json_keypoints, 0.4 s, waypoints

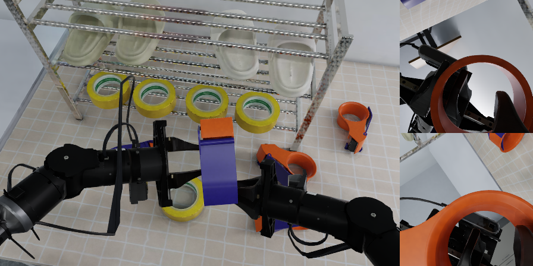R 241 -13 238, 23 91 -36, -55 -19 -81, 11. L 270 49 279, 41 -86 -29, 84 24 49, 34. Camera 13 2 768, 54 10 -84, 18 -98 0
{"right": {"points": [213.8, -122.1, 280.9, 249.3, -10.6, 250.4, 232.3, -16.4, 225.2]}, "left": {"points": [220.0, 152.1, 314.7, 292.5, 55.1, 292.7, 247.1, 42.4, 266.1]}}

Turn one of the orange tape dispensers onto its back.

{"right": {"points": [213.7, -122.0, 281.1, 246.4, -11.6, 245.9, 235.4, -15.3, 229.7]}, "left": {"points": [227.0, 131.4, 311.9, 298.5, 34.6, 289.1, 258.0, 22.9, 264.4]}}
